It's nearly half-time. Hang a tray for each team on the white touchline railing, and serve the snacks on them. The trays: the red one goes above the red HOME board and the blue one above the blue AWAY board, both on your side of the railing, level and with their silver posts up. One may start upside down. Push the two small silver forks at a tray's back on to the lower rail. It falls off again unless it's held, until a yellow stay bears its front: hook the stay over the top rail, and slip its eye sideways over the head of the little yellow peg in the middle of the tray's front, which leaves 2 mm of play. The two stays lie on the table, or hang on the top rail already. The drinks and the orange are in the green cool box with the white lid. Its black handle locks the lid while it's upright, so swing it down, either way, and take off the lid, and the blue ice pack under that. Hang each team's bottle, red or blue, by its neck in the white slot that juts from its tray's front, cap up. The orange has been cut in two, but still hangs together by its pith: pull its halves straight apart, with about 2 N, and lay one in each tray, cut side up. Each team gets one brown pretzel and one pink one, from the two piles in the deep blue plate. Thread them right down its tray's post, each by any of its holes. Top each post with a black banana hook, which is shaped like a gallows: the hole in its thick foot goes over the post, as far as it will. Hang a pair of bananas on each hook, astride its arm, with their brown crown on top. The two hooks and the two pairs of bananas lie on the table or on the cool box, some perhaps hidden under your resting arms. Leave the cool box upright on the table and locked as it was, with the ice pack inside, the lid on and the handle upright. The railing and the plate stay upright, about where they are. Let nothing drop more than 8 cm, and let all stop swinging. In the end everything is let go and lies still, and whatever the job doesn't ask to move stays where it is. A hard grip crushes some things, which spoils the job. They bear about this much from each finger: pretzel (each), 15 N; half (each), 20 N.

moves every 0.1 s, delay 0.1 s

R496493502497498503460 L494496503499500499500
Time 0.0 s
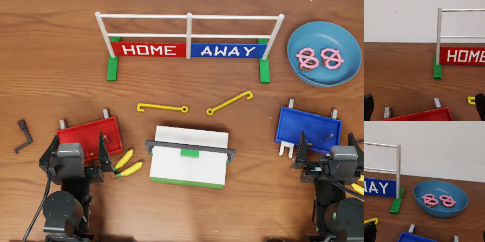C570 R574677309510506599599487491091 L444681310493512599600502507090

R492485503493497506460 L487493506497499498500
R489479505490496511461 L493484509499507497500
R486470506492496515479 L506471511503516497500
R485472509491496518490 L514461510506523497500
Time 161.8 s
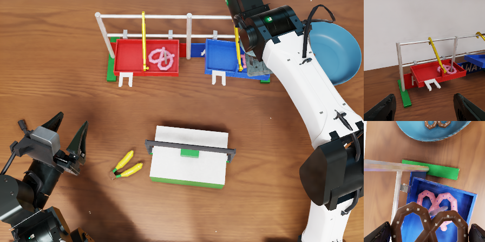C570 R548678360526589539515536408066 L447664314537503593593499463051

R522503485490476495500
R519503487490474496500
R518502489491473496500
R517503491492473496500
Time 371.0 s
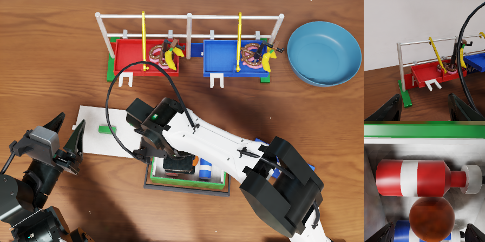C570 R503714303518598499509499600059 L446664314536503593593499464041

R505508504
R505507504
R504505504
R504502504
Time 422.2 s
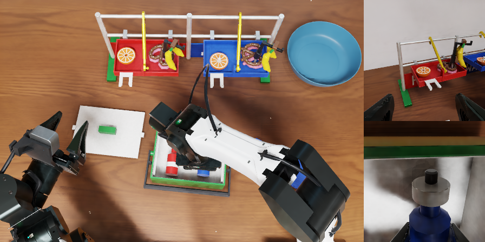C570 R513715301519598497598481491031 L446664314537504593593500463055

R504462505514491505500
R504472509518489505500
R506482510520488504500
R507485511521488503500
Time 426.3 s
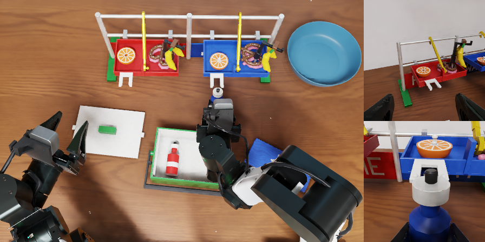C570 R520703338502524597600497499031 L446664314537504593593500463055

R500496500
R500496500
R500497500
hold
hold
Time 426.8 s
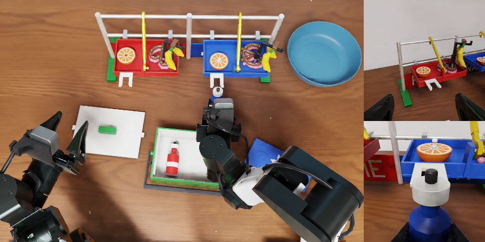C570 R520702338502523597600498499031 L446664314537504593593500463055

hold
R500499503499501500500
R499498507
R499497509
R497495510
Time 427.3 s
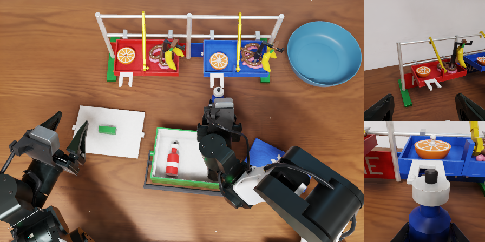C570 R521702339503525597600496498031 L446664314537504593593500463055

R496497509
R496498509
R496499511
R497501512
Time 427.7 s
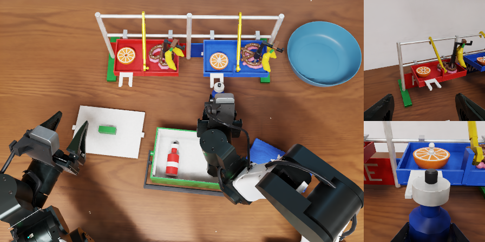C570 R521701341503524597600498497031 L446664314537504593593500463055

R497502510
R497504510
R498504512
R499504512
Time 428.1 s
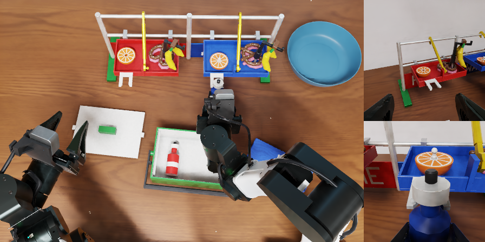C570 R520700343501523597600499499031 L446664314537504593593500463055

R500508511
R500510511
R499510509
R499508507
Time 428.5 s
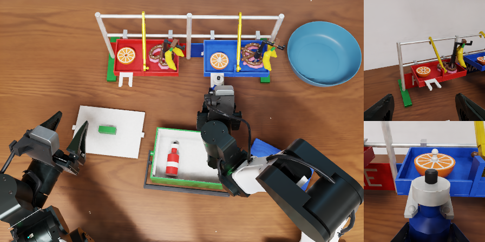C570 R520700345502524597600499499031 L446664314537504593593500463055

R498505505
R499505505
R498505505
R498505505
R499505503
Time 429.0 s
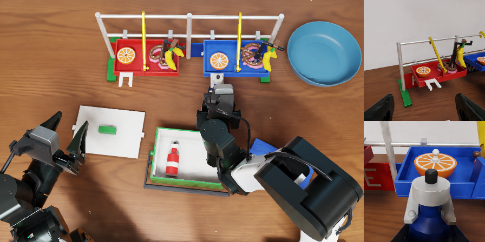C570 R520701346502524597600499498031 L446664314537504593593500463055

R500504501
R500503500
hold
hold
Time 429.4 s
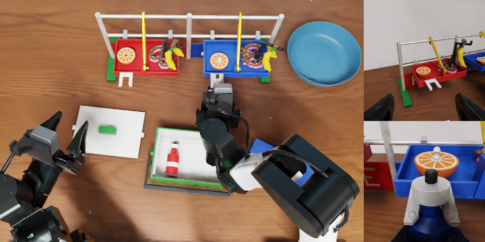C570 R520702347502524597600498498031 L446664314537504593593500463055

hold
R500501500500501499514
R500500500500501499512
R500501499500500499507
R500502498
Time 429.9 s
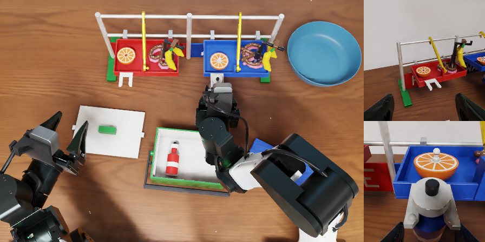C570 R520702347503524597600498497042 L446664314537504593593500463055

R500502498
R500502498
R497499486499498500500
R493496474499496500500
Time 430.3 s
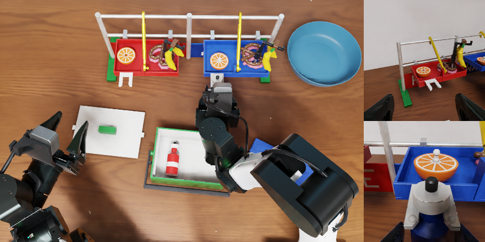C570 R520701347503523597600498497042 L446664314537504593593500463055

R488483471500496503500
R483466477501496507500
R481463483497495510500
R479469486492494510500
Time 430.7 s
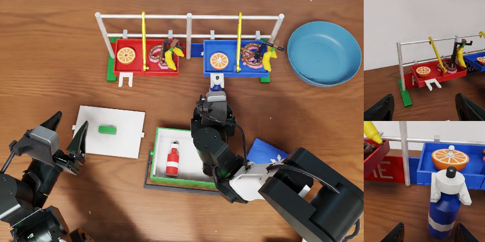C570 R516699340499527596600495503042 L446664314537504593593500463054

R475470486489492512500
R471468485488490515500
R474469481486490515500
R476473478484491515500
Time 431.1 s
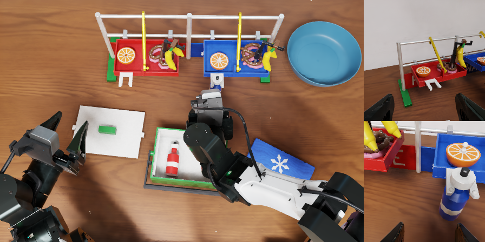C570 R512695334494544590599496509042 L446664314537504593593500463054

R478477475482492514500
R479480474481493514500
R480483473480495514500
R481486473479496513500
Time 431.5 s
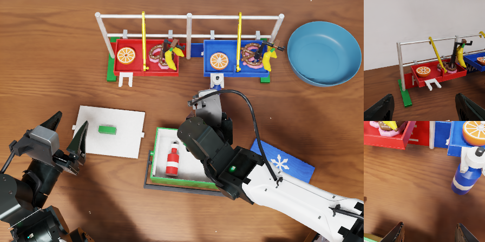C570 R510693326487564576599501516042 L446664314537504593593500463054

R481490474479498512500
R480491475479499512500
R479496476478501511500
R479502477476502509500
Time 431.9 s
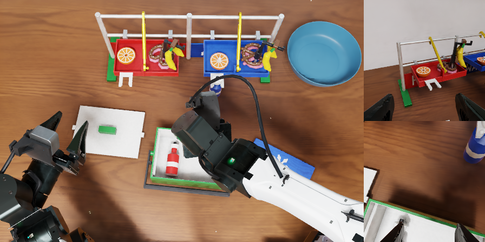C570 R507692318484580558598508515042 L446664314537504593593500463054

R479511478475503507500
R479513479474505507500
R479513480474506507500
R479512480474507506500
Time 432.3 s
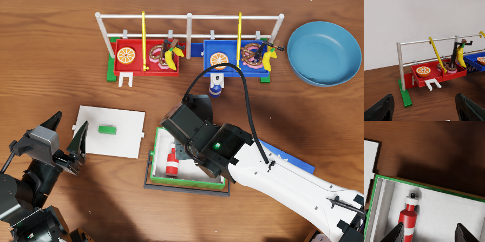C570 R503697311485592536599512510042 L446664314537504593593500463054

R479511479475508505500
R481510481477509505500
R485506485482508505500
R488505489487506505500
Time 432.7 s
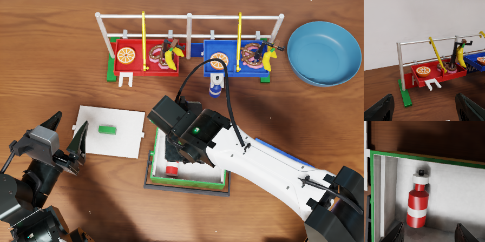C570 R499702306487598514599514500042 L446664314537504593593500463054

R490505491491505504500
R492505493492504503500
R493505494493504502500
R493504495494503502500
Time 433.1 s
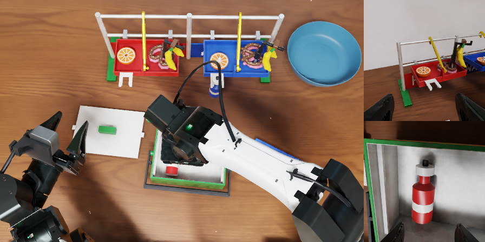C570 R496705304486599506599515495042 L446664314537504593593500463054

R493505495494503502500
R493505494495503502500
R494502495496503502500
R495499497497502502500
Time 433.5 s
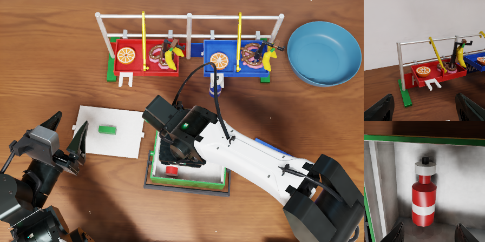C570 R496707303486599503599514494042 L446664314537504593593500463054

R496498498497502502500
R496498498498502502500
R496498498498502502500
R496498498498502502500
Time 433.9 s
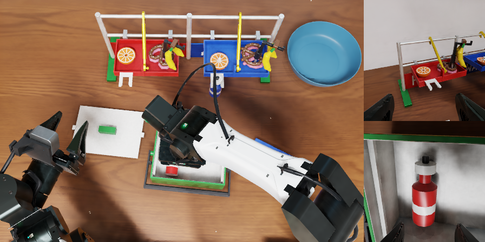C570 R496707303486599502599514493042 L446664314537504593593500463054

R497498499
R498498499
hold
hold
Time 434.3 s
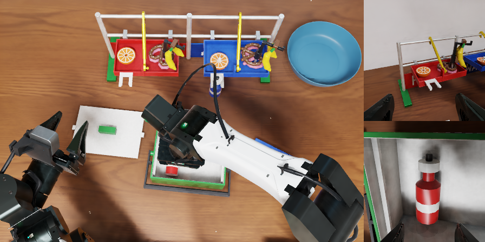C570 R495707302484599501598516491042 L446664314537504593593500463054

hold
hold
R498511500
R496520501
R497524500
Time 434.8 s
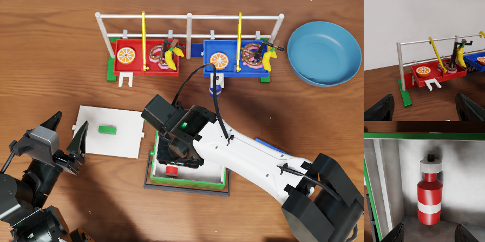C570 R494707303483599501598517491042 L446664314537504593593500463054

R501526496
R504525494499500497500
R505523493499499497500
R505521492498499497500
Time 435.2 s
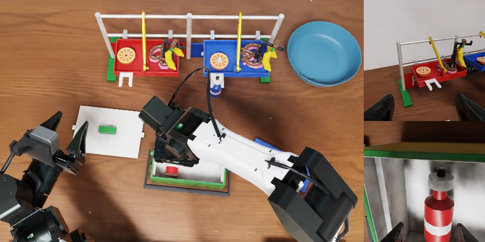C570 R491712305482598503598519490042 L446664314537504593593500463054

R505519492498499497500
R505518492498499497500
R505518491498499497500
R504518491499499497500
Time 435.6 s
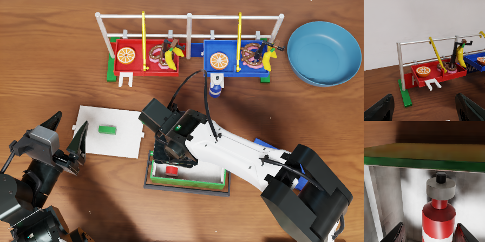C570 R491716305482598502598518490042 L446664314537504593593500463054

R505518491499499497500
R506515491498499497500
R507513492498499497500
R506510492498499497500
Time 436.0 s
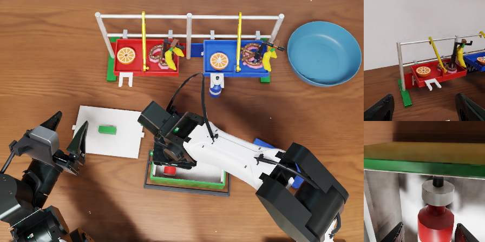C570 R490718305482598502598518491042 L446664314537504593593500463054

R507510493499499497500
R506509493
R506509493
R505507494
R503505497
